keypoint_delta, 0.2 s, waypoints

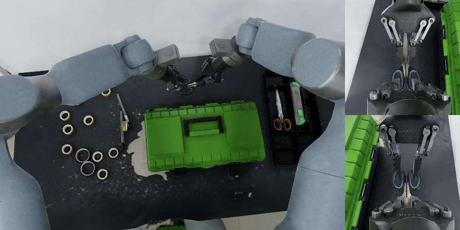R 87 948 415, -46 88 -9, -20 0 98, 13. L 40 940 406, 46 88 9, 19 0 -98, 27. Camera 1014, 0 95 30, 100 0 0

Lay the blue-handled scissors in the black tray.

R500500500497500512502500487 L497494499500499504502500495
